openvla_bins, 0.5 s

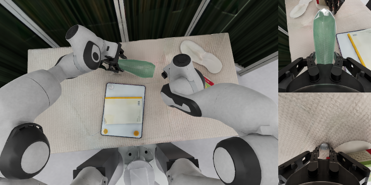R 213 -7 978, 14 37 92, 81 -57 10, 27. L -86 -151 920, 51 24 83, -24 96 -13, 56. Camera 985, 0 -17 -98

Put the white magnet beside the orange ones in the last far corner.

119 124 109 128 130 134 0 101 140 100 147 89 144 48
